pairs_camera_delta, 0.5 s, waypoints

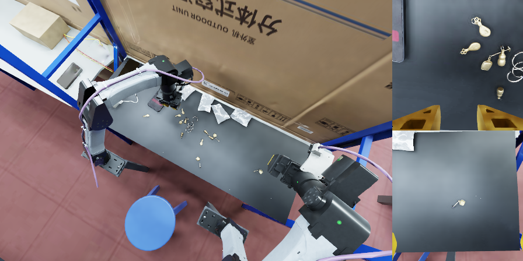R 290 118 529, 20 -15 97, 88 47 -11, 93. L -111 -112 792, -3 37 93, 93 34 -11, 24. Camera 847, 1 -28 -96

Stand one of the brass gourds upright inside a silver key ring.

L: position x=+43 y=+37 z=+37 rotation rx=-12.5 ry=-6.1 rz=-2.6 grip=-1
